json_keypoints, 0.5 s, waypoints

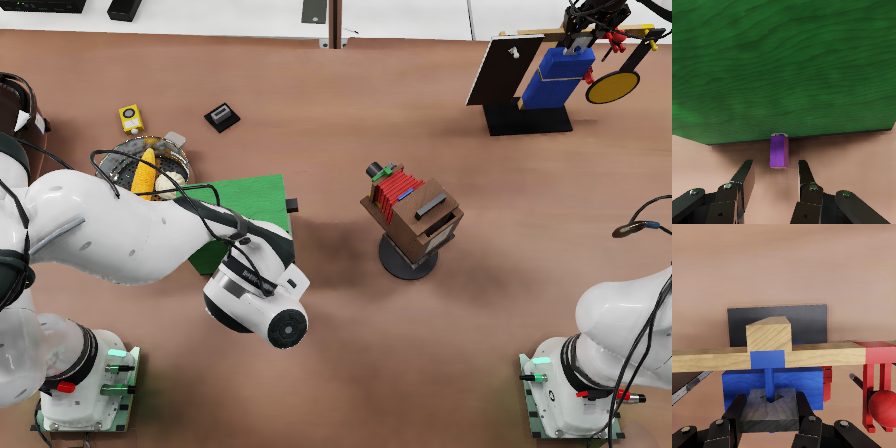R 689 -561 311, 1 0 -100, 9 -100 0, 45. L 180 187 66, 49 34 -80, 15 -94 -31, 40. Camera -151 -7 1105, 42 0 -91, 2 -100 1
{"right": {"points": [687.7, -560.8, 431.3, 685.8, -528.9, 311.1, 691.5, -593.6, 311.4]}, "left": {"points": [120.9, 146.2, 162.2, 184.6, 158.8, 57.0, 175.8, 215.0, 75.4]}}

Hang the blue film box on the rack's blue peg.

{"right": {"points": [696.6, -559.6, 430.2, 694.4, -547.6, 310.2, 696.5, -572.4, 310.2]}, "left": {"points": [120.7, 146.1, 162.2, 184.5, 158.7, 57.0, 175.7, 215.1, 75.5]}}
